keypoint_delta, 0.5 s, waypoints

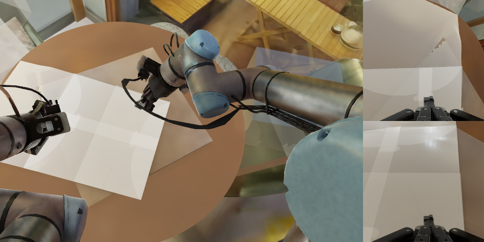R -6 704 402, -45 89 -6, 15 14 98, 0. L -220 632 284, 13 82 56, 19 -57 80, 1. Camera 751, 16 88 45, 98 -18 0

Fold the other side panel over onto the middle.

R500502499502500500502500500 L474509528499517476500509481
